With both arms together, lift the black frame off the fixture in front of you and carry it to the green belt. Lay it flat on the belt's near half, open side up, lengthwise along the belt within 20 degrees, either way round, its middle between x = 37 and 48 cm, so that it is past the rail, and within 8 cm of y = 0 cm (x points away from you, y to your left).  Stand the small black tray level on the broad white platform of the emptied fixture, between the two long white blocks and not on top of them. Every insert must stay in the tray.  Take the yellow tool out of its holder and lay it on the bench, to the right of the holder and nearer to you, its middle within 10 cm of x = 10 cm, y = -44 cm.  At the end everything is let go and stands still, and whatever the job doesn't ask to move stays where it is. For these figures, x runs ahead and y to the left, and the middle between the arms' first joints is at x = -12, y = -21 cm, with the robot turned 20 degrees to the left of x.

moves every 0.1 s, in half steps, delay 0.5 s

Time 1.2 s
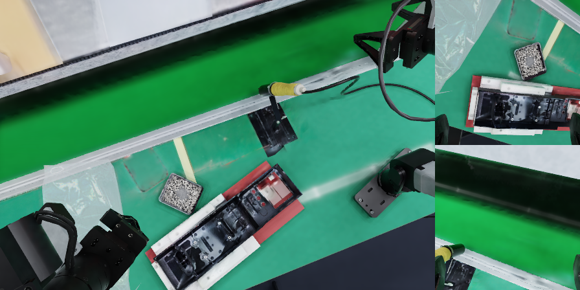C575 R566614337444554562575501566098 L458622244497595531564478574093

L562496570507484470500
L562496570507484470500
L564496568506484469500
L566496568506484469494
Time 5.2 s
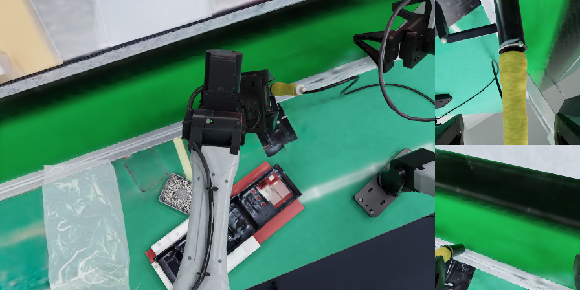C575 R566614337444554562575501566098 L526642314562563546486451586069

hold
hold
hold
hold
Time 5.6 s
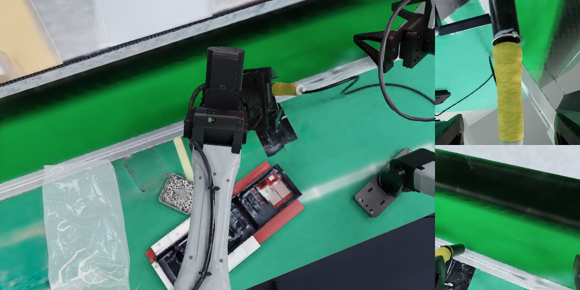C575 R566614337444554562575501566098 L527641315564561546486450585069

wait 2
L509508504500500500491
L520514507502498501491
L528520513502500501491
L528526513499498502495
L519530515
L511524516499494504500
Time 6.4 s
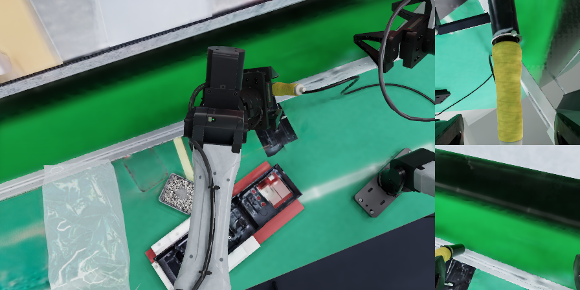C575 R566614337444554562575501566098 L527641315564561546486450586067

L506510515502494504500
L504506515502496504500
L504506515503496502500
L504512515502496504500
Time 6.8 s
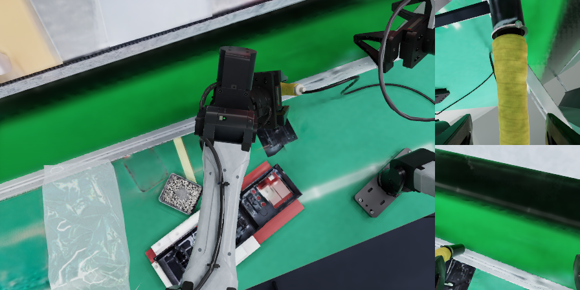C575 R566614337444554562575501566098 L532643316566560545487450586056

L506516515502496504500
L505512514502496504500
L500506510502496504500
L496500509502496504500
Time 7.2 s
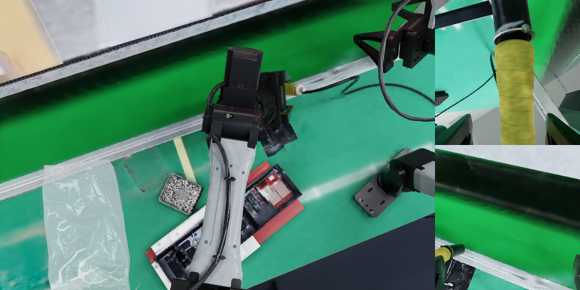C575 R566614337444554562575501566098 L535645318566561545487451586056

L494498508504496505500
L494502505502496504500
L494506505
L495506504
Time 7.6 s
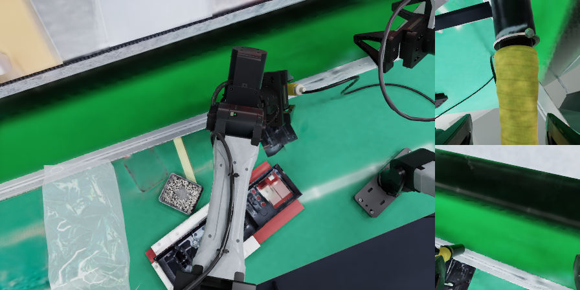C575 R566614337444554562575501566098 L536647319566561544487451586056

L496504502
hold
hold
hold
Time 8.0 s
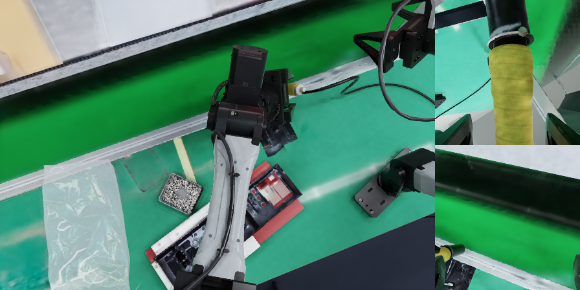C575 R566614337444554562575501566098 L536647319565561546486450586056

hold
hold
L501502498500500500460
L501504498500500500460
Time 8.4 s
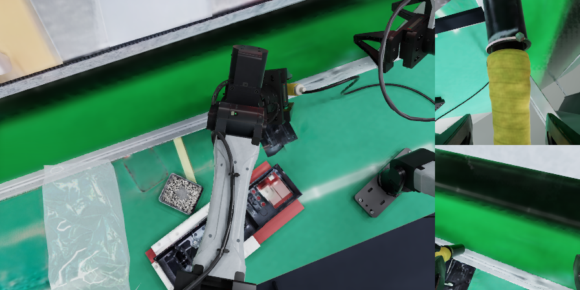C575 R566614337444554562575501566098 L536647320564561547486450585056

L500504497498500499466
L501506496497500500474
L499504494497500500474
L498504496497500500474
L502494491
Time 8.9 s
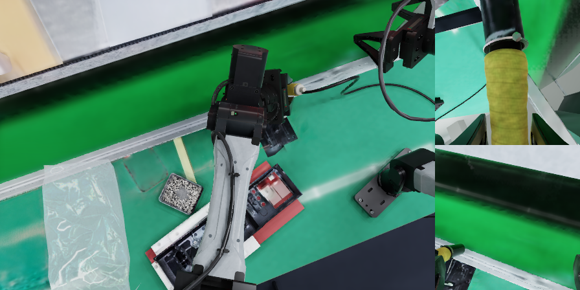C575 R566614337444554562575501566098 L536647320564561547486449585031

L505484486
L512460474
L518436463
L521408459
L526382452505502496490
L528364446505502494490
L531362446506502492490
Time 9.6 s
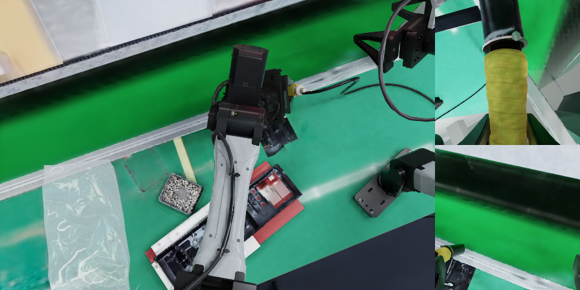C575 R566614337444554562575501566098 L536647320564562547486450585027

L528376456507502490490
L522392464507500490490
L517410475507500490490
L513422480507500490490
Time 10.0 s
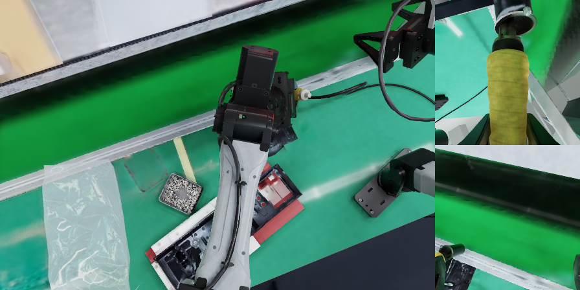C575 R566614337444554562575501566098 L538642316561565546487451586027

L512426484508502489490
L512428484508502489490
L511428486508502489490
L511428486508502489490
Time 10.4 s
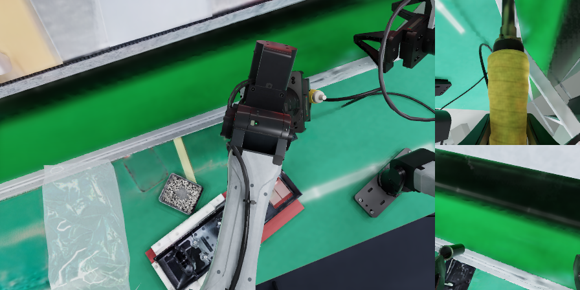C575 R566614337444554562575501566098 L540633311561566545488452587027

L510434487510502490490
L507446490510502493490
L505466496508502496490
L499486504506502499490
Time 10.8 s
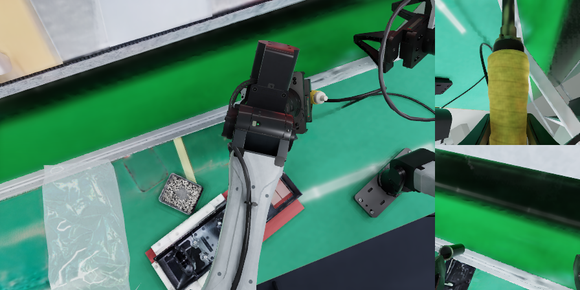C575 R566614337444554562575501566098 L541633310560566545488453587027

L497500508
L495506506
L495510506
L496512505
